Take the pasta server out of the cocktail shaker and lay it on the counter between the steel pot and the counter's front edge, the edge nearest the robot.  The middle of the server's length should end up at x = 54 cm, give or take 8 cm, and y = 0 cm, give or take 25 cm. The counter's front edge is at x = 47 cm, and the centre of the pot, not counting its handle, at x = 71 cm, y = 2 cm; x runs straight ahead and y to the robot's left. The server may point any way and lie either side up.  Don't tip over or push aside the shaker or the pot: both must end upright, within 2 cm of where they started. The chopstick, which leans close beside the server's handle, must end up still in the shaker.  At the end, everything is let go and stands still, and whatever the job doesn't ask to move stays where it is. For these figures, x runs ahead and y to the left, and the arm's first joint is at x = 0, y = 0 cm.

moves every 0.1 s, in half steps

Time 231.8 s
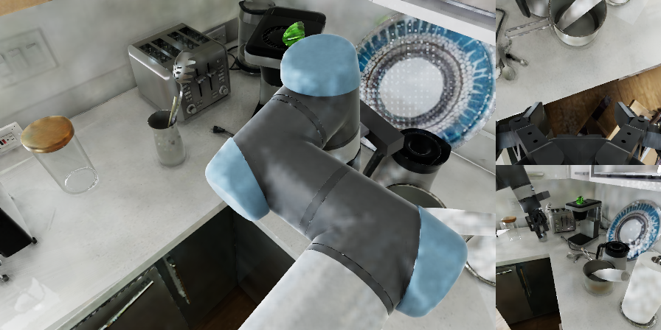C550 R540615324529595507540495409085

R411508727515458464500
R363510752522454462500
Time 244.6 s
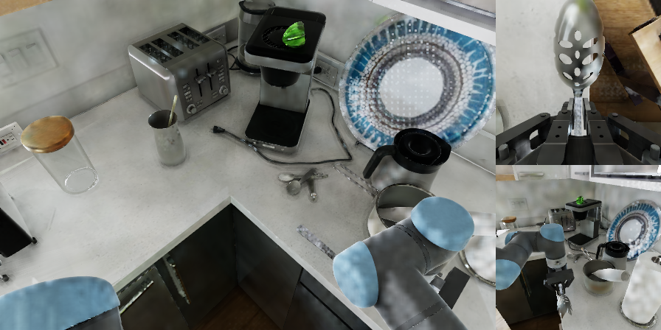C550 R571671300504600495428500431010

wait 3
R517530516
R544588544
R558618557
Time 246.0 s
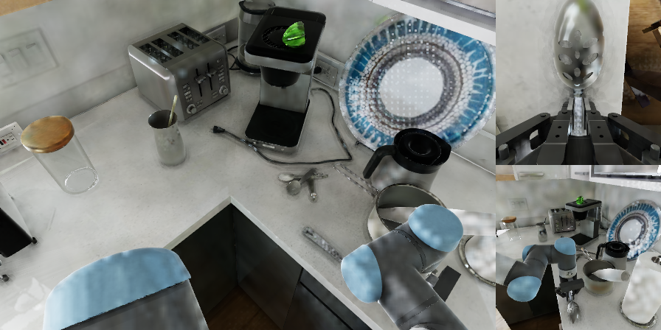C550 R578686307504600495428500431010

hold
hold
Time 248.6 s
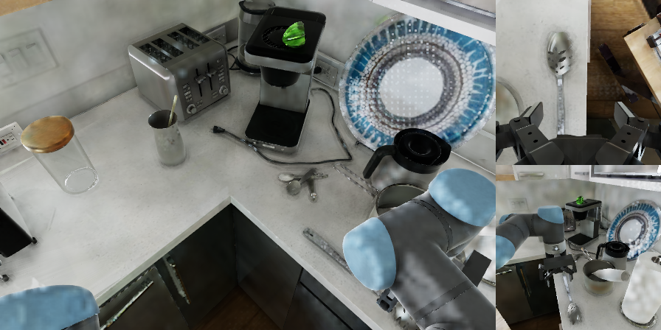C550 R571656300504600494427499431085

hold
hold
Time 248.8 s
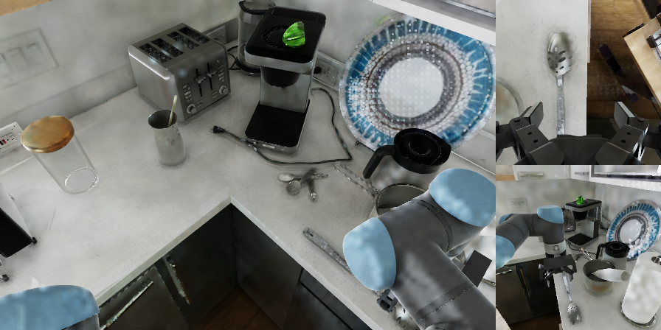C550 R571656300504600494427499431085

hold
hold
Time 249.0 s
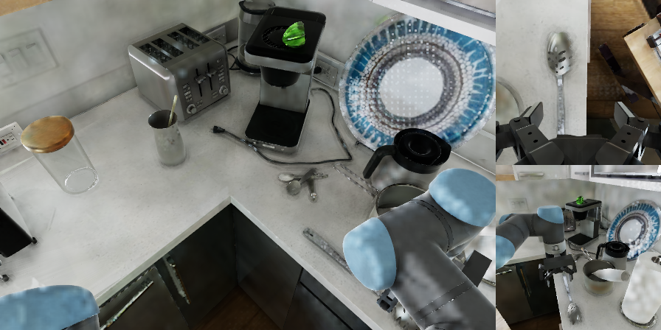C550 R571656300504600494427499431085

hold
hold
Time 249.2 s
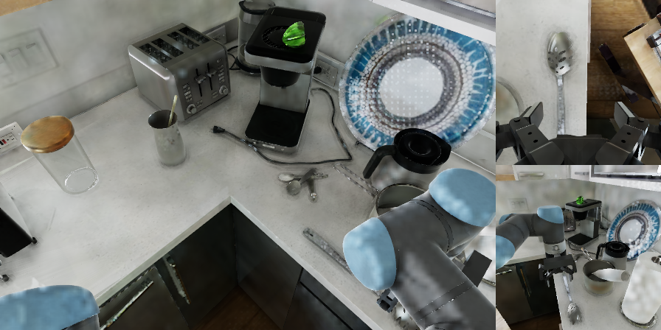C550 R571656300504600494427499431085

hold
hold
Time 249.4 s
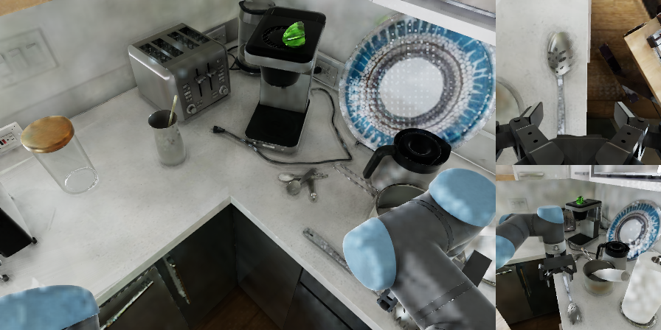C550 R571656300504600494427499431085

done
